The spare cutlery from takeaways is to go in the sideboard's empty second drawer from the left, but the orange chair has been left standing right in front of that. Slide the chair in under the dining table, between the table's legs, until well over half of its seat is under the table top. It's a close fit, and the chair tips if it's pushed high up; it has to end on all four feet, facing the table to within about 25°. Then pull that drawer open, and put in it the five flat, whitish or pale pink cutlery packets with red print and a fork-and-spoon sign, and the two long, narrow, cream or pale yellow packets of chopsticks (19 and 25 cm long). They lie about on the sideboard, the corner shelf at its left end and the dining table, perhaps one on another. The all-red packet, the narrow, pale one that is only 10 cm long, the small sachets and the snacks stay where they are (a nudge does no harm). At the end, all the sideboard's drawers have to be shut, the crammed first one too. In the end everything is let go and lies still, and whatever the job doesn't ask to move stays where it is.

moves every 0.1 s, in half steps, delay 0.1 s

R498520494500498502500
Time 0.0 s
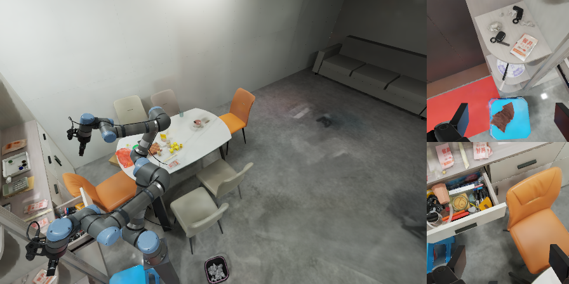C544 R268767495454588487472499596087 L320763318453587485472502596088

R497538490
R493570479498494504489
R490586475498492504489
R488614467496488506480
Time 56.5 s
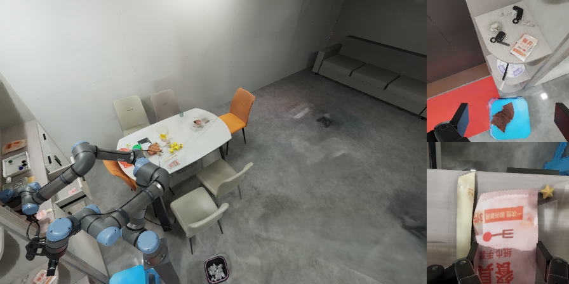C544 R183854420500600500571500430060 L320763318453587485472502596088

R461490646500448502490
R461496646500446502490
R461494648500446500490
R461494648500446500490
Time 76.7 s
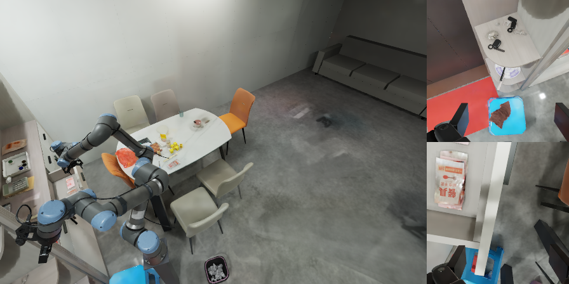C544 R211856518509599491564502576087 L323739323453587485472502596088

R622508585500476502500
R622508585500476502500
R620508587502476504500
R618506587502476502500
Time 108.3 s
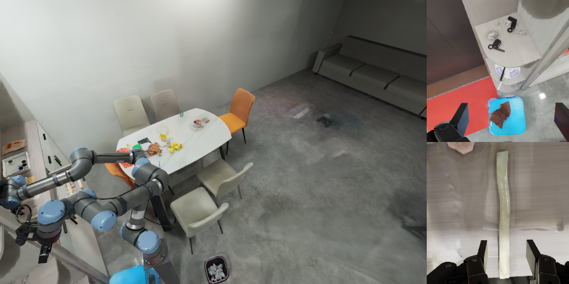C544 R167839418501600500444500583044 L323739323453587485472502596088

R500496500
R500496500
R500496500
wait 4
R500516500
R500532500
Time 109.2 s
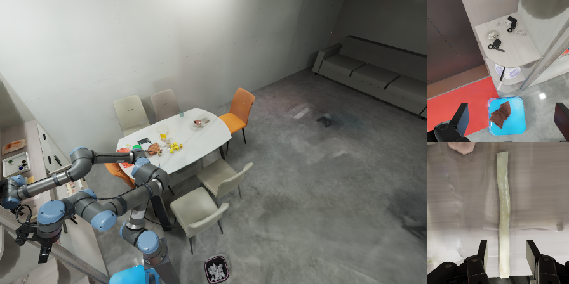C544 R167839418501600500444500583044 L323739323453587485472502596088

R500562500
R500578500
R500588502500498500500
R500592502
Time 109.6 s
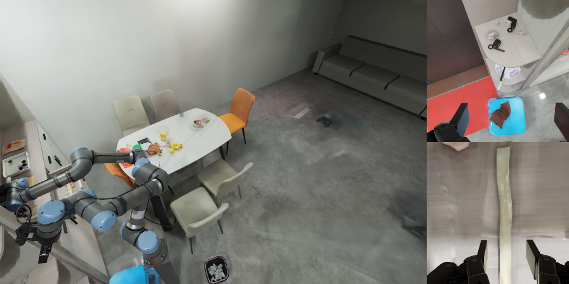C544 R167851417500600500444500583044 L323739323453587485472502596088

R500580502
R500568502
R500550502
R502546502
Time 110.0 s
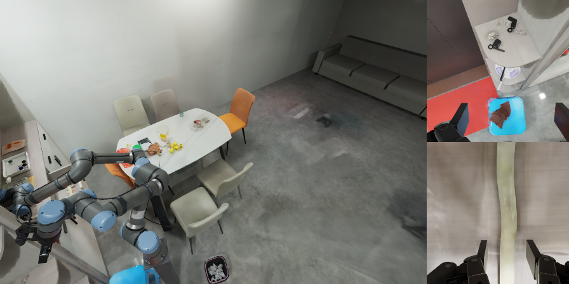C544 R167862417500600500443500582044 L323739323453587485472502596088

R502528502
R502518502
R500508502500500500460
R500508502500500500460
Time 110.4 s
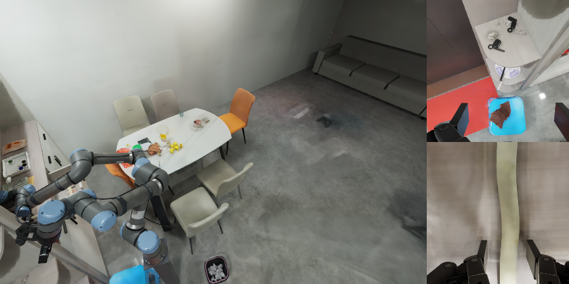C544 R167866418500600500443500582043 L323739323453587485472502596088

R500506502500500500460
R500502500500500500472
R500502500500500500484
R500502500500500500484
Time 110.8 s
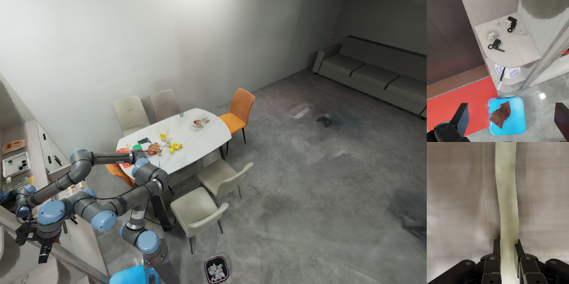C544 R167866418500600500443500582016 L323739323453587485472502596088

R500502500500500500484
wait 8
R504480504
R506460506
R510430531500510500490
R508412553500520502490
R507430599500540502490
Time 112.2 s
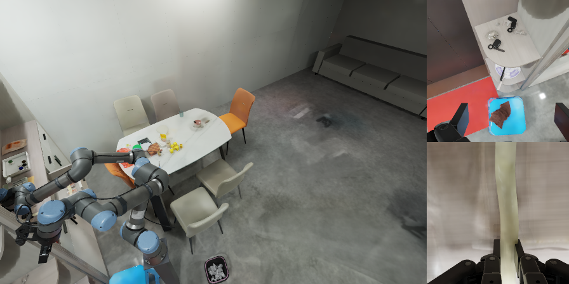C544 R168857423501600500448500585016 L323739323453587485472502596088

R503460627500554500490
R499484648500566500490
R499488646500568502490
R499492648500570502490
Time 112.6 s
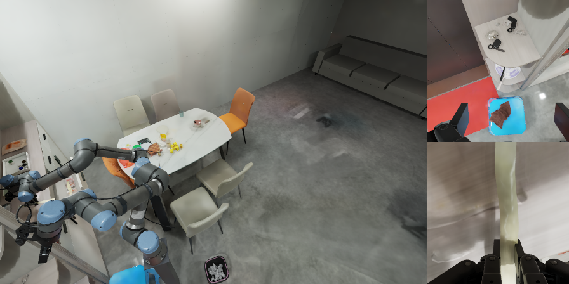C544 R169854448501600500483500599016 L323739323453587485472502596088

R499492648500570502490
R497492648500572500490
R497492646500572502490
R497494648500570502490
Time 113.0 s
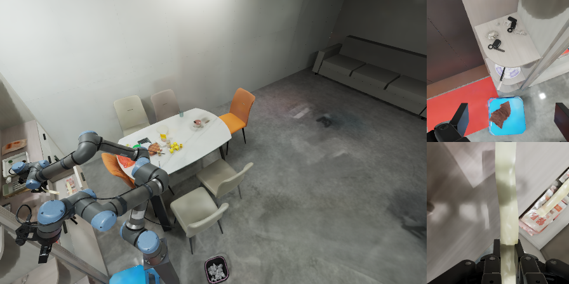C544 R169854475501600500529499596016 L323739323453587485472502596088

R499494650500570502490
R499500648500568500490
R499508646500566502490
R499548620500554502490
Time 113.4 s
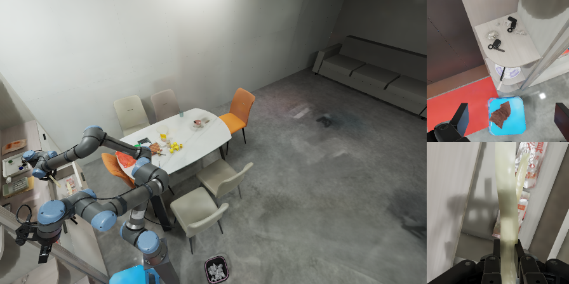C544 R169855502501600500567499574016 L323739323453587485472502596088

R499586598500542502490
R498624554500522500490
R500640526500510500490
R500646502
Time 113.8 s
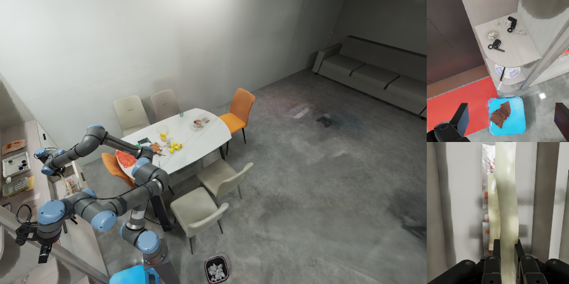C544 R169875515500600500579500561016 L323739323453587485472502596088

R500642500
R500620500
R500602500
R498572500
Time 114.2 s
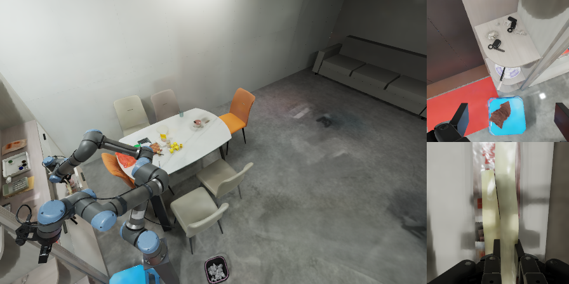C544 R169899515500600500580500560016 L323739323453587485472502596088

R498556500
R496524500500500500520
R498508500500500500520
R498496500500500500520
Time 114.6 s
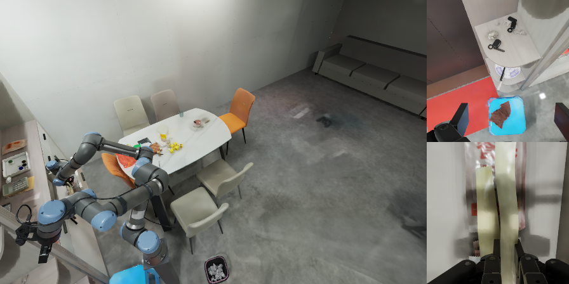C544 R169906515501600500580500560023 L323739323453587485472502596088

R498496500500500500512
R498496500
R498496500
hold
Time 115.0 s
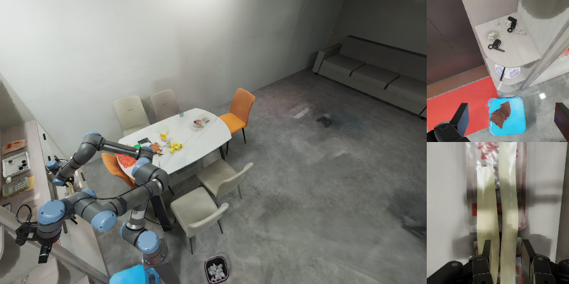C544 R169906515501600500580499560035 L323739323453587485472502596088

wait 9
R500478500
R500458500
R500420500
R502402500
R500372500
